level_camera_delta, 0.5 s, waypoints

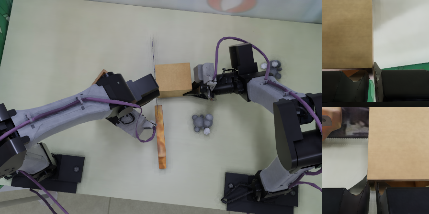R 75 943 236, -95 30 -7, -7 1 100, 7. L -175 891 207, -27 95 18, -56 -1 -83, 6. Camera 978, 0 98 20, 100 0 0

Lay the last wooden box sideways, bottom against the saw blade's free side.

R500500501501500500533 L490473496499499489494
